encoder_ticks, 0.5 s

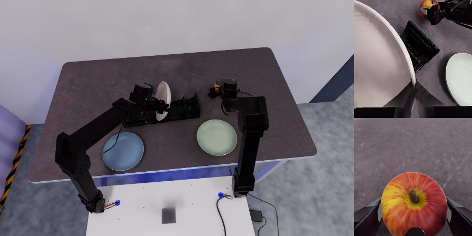R joints -5 118 65 23 -4 -3, 546 -335 49, 85 1 -52, 2 -100 1, 69. L joints -35 104 84 -22 18 -10, 375 -29 174, 38 -66 -64, -63 -69 34, 3. Camera -161 -45 941, 52 -3 -86, -10 -99 -3
1990,3396,2791,2308,2003,2016,69,1648,3234,3000,1793,2251,1931,3

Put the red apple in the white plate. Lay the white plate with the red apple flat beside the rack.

2013,3218,2759,2167,2022,2027,28,1601,3234,3156,1651,2214,1902,0
